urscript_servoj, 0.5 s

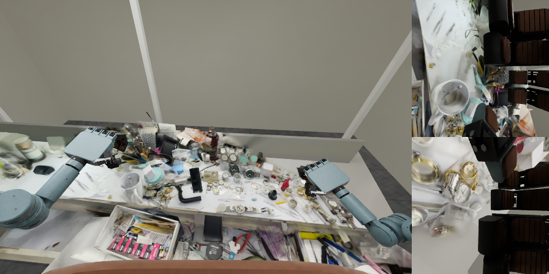R joints 151 -38 -34 64 -88 -65 -19, 522 -438 71, 25 -18 -95, -96 6 -26, 0, tips -70 -89 88, -68 -97 102, -41 -91 86, -14 -82 62, 5 -92 53. L joints -160 -38 8 117 43 -59 78, 508 330 251, 25 3 -97, 96 11 25, 35, tips -73 78 104, -75 121 111, -53 135 111, -12 83 62, 8 92 53. Torso joints 247. Base. Camera 57 0 698, 78 1 -63, 1 -100 -1
servoj([2.6299, -0.6572, -0.5983, 1.1181, -1.5356, -1.1321, -0.3353]) # right
rq_move(255) # right
set_thumb([-0.070, -0.089, 0.088]) # right
set_index([-0.068, -0.097, 0.102]) # right
set_middle([-0.041, -0.091, 0.086]) # right
set_ring([-0.014, -0.082, 0.062]) # right
set_little([0.005, -0.092, 0.053]) # right
servoj([-2.7879, -0.6656, 0.1313, 2.0421, 0.7541, -1.0325, 1.3669]) # left
rq_move(194) # left
set_thumb([-0.073, 0.078, 0.104]) # left
set_index([-0.075, 0.121, 0.111]) # left
set_middle([-0.053, 0.135, 0.111]) # left
set_ring([-0.012, 0.083, 0.062]) # left
set_little([0.008, 0.092, 0.053]) # left
set_torso([0.247])
set_base([0.000, 0.000, 0.0000])

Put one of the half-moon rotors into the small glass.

servoj([2.6211, -0.7154, -0.5215, 0.9693, -1.6339, -1.0268, -0.2006]) # right
set_ring([-0.014, -0.081, 0.062]) # right
rq_move(192) # left
set_base([0.000, 0.000, 0.0001])
